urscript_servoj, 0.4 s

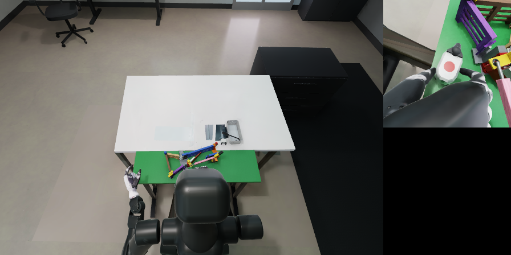R joints -7 5 13 -29 -65 13 61, 341 -3 39, 0 66 -75, 97 17 15, 37, tips 2 86 168, 2 142 186, -10 96 122, -27 101 119, -48 106 117. L joints 13 25 3 -25 -37 -5 28, 360 342 168, 77 -49 41, 55 83 -3, 51, tips -5 92 166, -4 159 173, 7 110 114, 24 113 115, 42 111 114. Camera -88 40 1249, 56 -3 -83, -4 -100 1
servoj([-0.1270, 0.0921, 0.2334, -0.5070, -1.1379, 0.2230, 1.0715]) # right
rq_move(152) # right
set_thumb([0.002, 0.086, 0.168]) # right
set_index([0.002, 0.142, 0.186]) # right
set_middle([-0.010, 0.096, 0.122]) # right
set_ring([-0.027, 0.101, 0.119]) # right
set_little([-0.048, 0.106, 0.117]) # right
servoj([0.2314, 0.4400, 0.0457, -0.4370, -0.6446, -0.0816, 0.4887]) # left
rq_move(119) # left
set_thumb([-0.005, 0.092, 0.166]) # left
set_index([-0.004, 0.159, 0.173]) # left
set_middle([0.007, 0.110, 0.114]) # left
set_ring([0.024, 0.113, 0.115]) # left
set_little([0.042, 0.111, 0.114]) # left

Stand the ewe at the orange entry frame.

servoj([-0.1741, 0.1024, 0.2241, -0.5736, -1.1640, 0.2728, 1.1666]) # right
rq_move(255) # right
rq_move(103) # left
set_index([-0.004, 0.158, 0.173]) # left
